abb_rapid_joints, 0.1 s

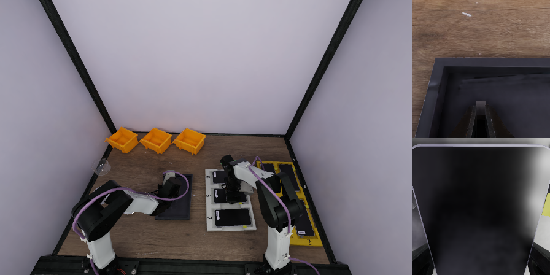R joints 22 112 73 -52 0 109, 318 -175 17, -2 -1 -100, -100 -5 2, 76. L joints -38 107 41 21 -31 -28, 372 133 18, 79 5 -61, 5 -100 -2, 7. Camera -83 -48 859, 69 0 -73, 2 -100 1
T_ROB_R: MoveAbsJ [22.2,111.9,73.2,-51.6,-0.1,108.9], vmax, fine, tool0;
T_ROB_R: g_MoveTo 75.6;
T_ROB_L: MoveAbsJ [-38.3,107.2,40.6,20.8,-31.4,-27.5], vmax, fine, tool0;
T_ROB_L: g_MoveTo 6.5;

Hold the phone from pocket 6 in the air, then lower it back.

T_ROB_R: MoveAbsJ [22.2,111.5,74.0,-52.9,-0.1,108.8], vmax, fine, tool0;
T_ROB_R: g_MoveTo 34.9;
T_ROB_L: MoveAbsJ [-38.2,105.6,40.3,21.0,-30.9,-27.2], vmax, fine, tool0;
T_ROB_L: g_MoveTo 2.5;
